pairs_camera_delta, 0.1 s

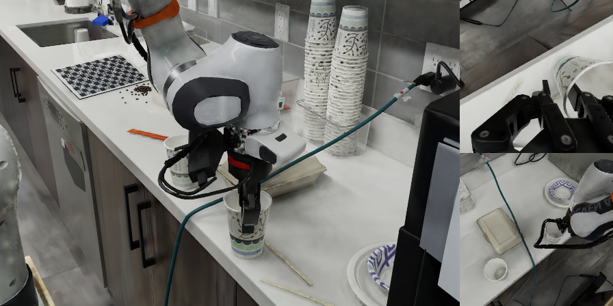R 31 123 929, -2 84 54, -5 -54 84, 29. Camera 620, 0 -90 -44

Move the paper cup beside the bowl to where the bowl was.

position x=+6 y=+0 z=+9 rotation rx=+1.3 ry=-0.2 rz=-0.7 grip=-22
